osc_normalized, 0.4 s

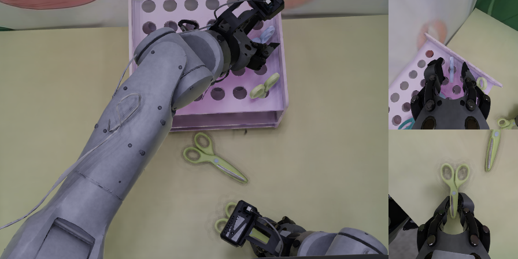R 255 -68 32, 24 43 -87, 86 -50 -1, 18. L 590 -74 155, 49 -62 -62, -78 -62 0, 41. Camera 186 46 1037, 26 0 -97, 0 -100 0

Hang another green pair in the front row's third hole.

[0.195, 0.023, 0.226, 0.210, -0.167, -0.055, 1.00, -0.141, 0.085, 0.177, -0.028, 0.013, 0.005, 0.30]
